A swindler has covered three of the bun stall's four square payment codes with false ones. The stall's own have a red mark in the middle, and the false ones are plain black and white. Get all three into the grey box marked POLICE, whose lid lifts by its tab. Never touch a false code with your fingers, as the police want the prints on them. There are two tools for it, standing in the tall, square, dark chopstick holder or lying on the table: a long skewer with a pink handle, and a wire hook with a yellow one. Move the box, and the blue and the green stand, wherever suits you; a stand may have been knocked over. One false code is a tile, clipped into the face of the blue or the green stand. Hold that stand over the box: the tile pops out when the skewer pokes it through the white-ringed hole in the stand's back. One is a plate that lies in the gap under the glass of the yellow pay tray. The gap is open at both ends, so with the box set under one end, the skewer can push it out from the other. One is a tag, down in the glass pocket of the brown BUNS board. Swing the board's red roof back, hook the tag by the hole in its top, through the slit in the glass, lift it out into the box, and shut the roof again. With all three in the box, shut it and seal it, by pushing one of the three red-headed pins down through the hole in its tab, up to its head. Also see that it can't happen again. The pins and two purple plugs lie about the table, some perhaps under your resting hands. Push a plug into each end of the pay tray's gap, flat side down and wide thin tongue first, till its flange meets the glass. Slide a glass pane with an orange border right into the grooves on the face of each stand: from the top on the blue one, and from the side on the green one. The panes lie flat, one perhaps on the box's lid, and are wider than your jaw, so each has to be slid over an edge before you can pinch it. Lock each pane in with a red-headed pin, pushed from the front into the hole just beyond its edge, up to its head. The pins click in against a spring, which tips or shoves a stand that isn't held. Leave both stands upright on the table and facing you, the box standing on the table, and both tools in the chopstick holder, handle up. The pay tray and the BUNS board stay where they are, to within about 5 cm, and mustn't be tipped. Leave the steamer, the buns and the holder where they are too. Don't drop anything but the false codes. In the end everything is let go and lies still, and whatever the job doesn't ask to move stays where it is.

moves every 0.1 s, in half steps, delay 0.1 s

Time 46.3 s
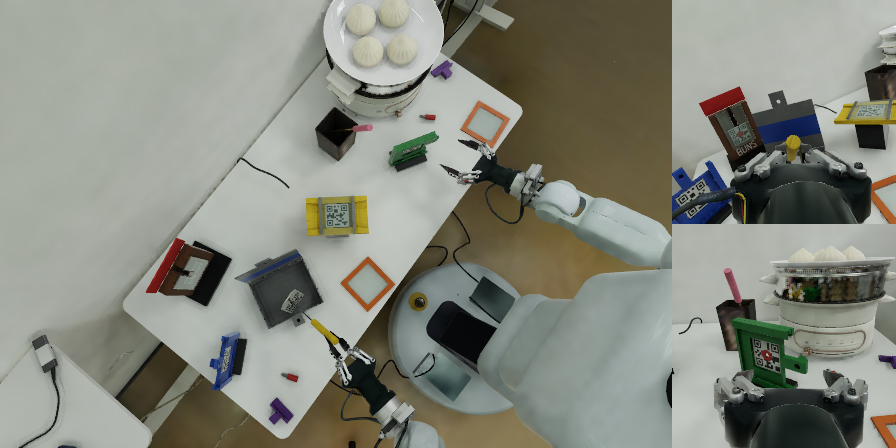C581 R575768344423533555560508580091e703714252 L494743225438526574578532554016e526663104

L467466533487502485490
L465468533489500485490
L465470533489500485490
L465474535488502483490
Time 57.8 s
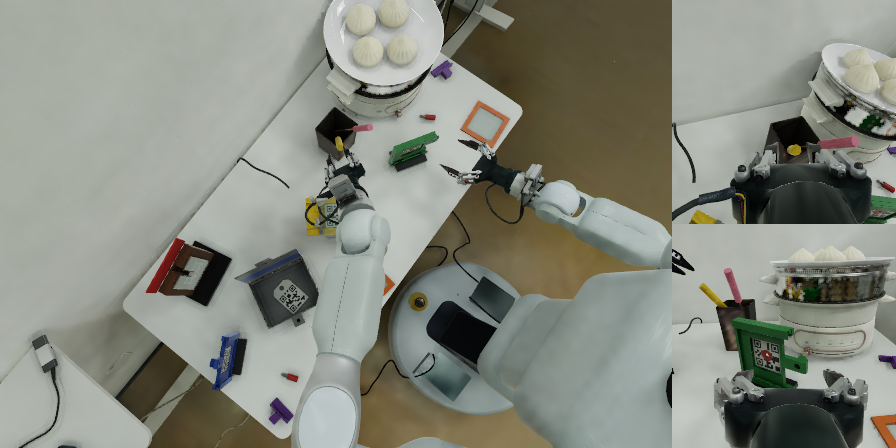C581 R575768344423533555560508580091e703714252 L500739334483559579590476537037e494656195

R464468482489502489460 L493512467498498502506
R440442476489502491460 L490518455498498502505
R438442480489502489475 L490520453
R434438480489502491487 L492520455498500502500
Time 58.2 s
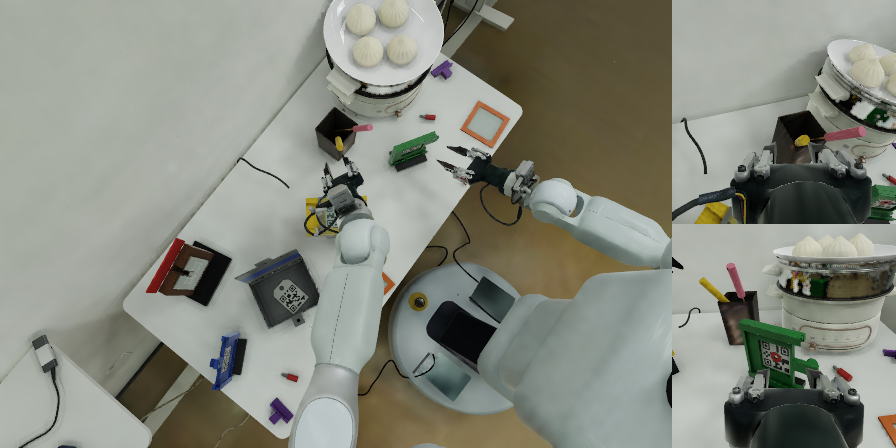C581 R570764340429546554563508577046e699717254 L498740328482559578590478538043e493655191

R433440488489504491495 L492518455
R429440489487502491500e442538583 L494518453496500502500e494512459
R430442493489502493500e468500664 L492518455e496514459
R432442498493498489500 L495520451498500500500
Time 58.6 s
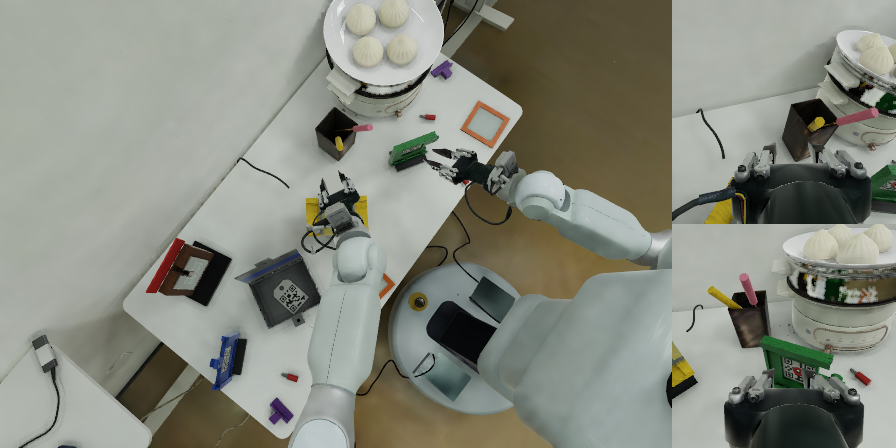C581 R557755337436559550568512573037e687724269 L496744318481561577590480538043e492656183

R432446500493496485500 L492524441498500502500
R451456505499496492500e451468634 L494520457
R453460512501498492500 L498520458496500500500
R451470507491502487500 L493520447498500502500
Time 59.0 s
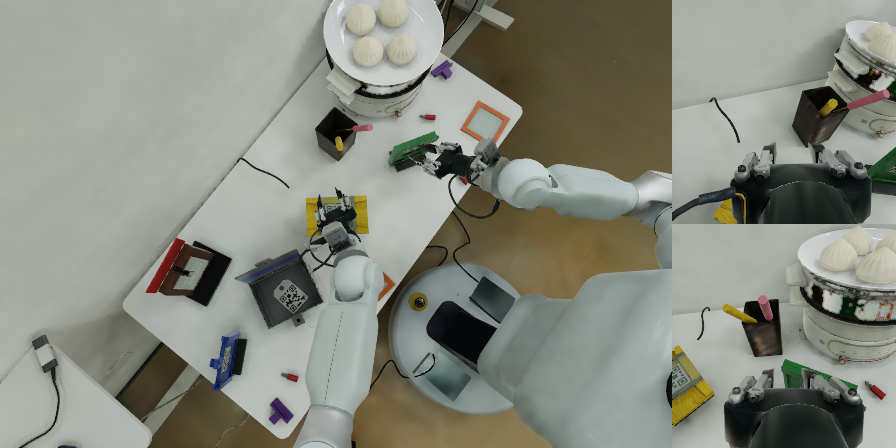C581 R548748336441566546568510573037e679719297 L494747310480561576590482538043e492657175

R432456514491502489500e396472603 L484526432496498504500e502512442
R433454524493502489500e395464594 L490528433e504514442
R435460530493502489500 L494528435496500500500
R436466534491504489500 L490528433496500502500
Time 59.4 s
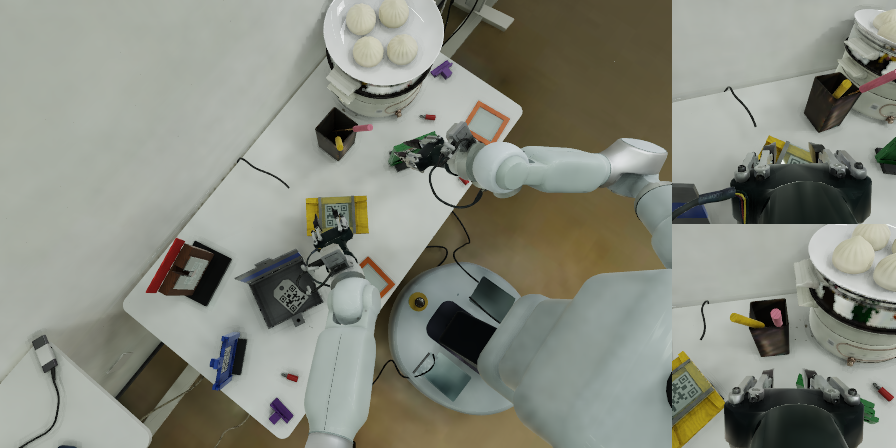C581 R537743338449576541570509570037e660715314 L491751297478563575591485539043e492658165

R434472534489504489500e404450561 L490528433
R436476540489502487500e412438562 L490526433496498502500
R443478549491504487500 L490528433
R443480549491504487500 L490526433496500502500e516514441
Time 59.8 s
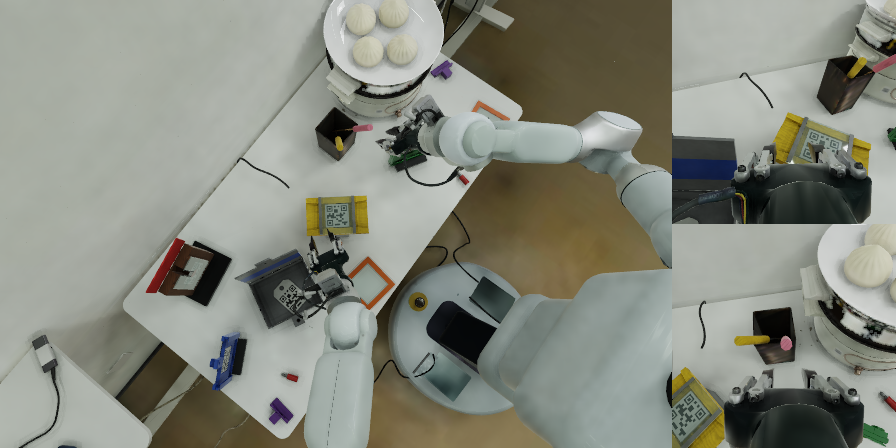C581 R526740344458584534573509568037e642706325 L489756284477564573591487540043e493658155

R461488524495502493500e456440538 L488526433496498504500e518516439
R484488517e491452531 L490526433
R501496508 L492526435498500502500
R503498506 L489530431496498502500
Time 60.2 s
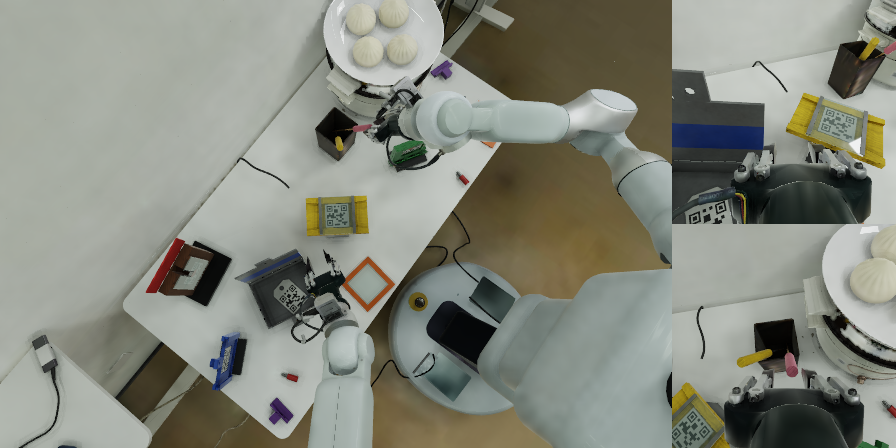C581 R520738349462587532574508567037e634696332 L485761269474565572591491541043e497659143

Re506468519 L492528433496498502500
Re510458525 L490526435
R505496511 L490528433496500502500
L489530431
